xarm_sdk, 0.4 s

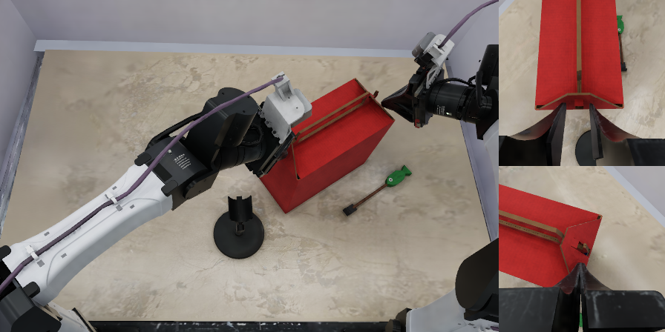R 441 -280 236, 54 72 -44, 80 -60 1, 0. L 333 -62 243, 48 -73 -50, -84 -55 0, 26. Camera 13 10 862, 41 -3 -91, 0 -100 3
right.set_servo_cartesian([440.9, -280.0, 236.0, 179.0, -64.0, 54.2])
right.set_gripper_position(0)
left.set_servo_cartesian([333.0, -61.9, 242.8, 179.8, -60.3, -56.7])
left.set_gripper_position(256)

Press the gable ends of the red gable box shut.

right.set_servo_cartesian([434.0, -270.2, 235.4, 183.1, -63.8, 51.3])
left.set_servo_cartesian([341.2, -76.0, 239.7, 179.5, -61.3, -55.8])
left.set_gripper_position(260)
